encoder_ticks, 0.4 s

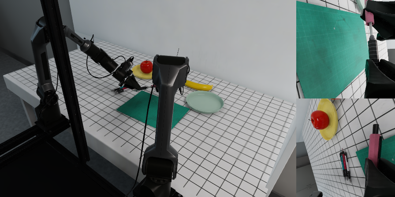R joints 28 114 -72 80 24 -10, 416 23 99, 45 66 -61, -30 -53 -79, 13. L joints -13 96 -46 -81 44 53, 320 71 113, 30 -77 -56, -15 -62 77, 13. Camera -351 -530 668, 64 51 -56, 63 -78 1
2365,3341,1231,2954,2317,1930,13,1899,3144,1529,1123,2553,2656,13

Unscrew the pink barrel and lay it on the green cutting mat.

2358,3345,1220,2932,2335,1946,0,1899,3144,1529,1123,2553,2656,0
